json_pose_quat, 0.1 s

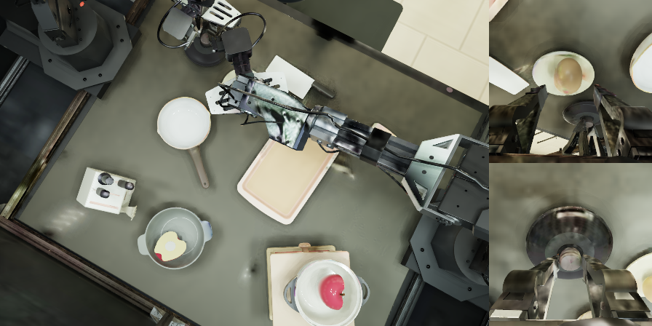R -149 -234 36, 26 0 -97, 4 100 1, 26. L -60 -91 69, -28 -27 -92, 71 -70 -1, 53. Camera 152 34 773, -12 -7 -99, -48 88 0
{"right": {"position": [-0.149, -0.234, 0.036], "rotation": [0.129, 0.022, 0.991, 0.001], "gripper": 0.026}, "left": {"position": [-0.060, -0.091, 0.069], "rotation": [0.074, 0.904, 0.378, -0.185], "gripper": 0.053}}

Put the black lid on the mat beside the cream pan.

{"right": {"position": [-0.150, -0.237, 0.034], "rotation": [0.130, 0.018, 0.991, 0.002], "gripper": 0.012}, "left": {"position": [-0.068, -0.093, 0.072], "rotation": [0.078, 0.905, 0.372, -0.190], "gripper": 0.054}}
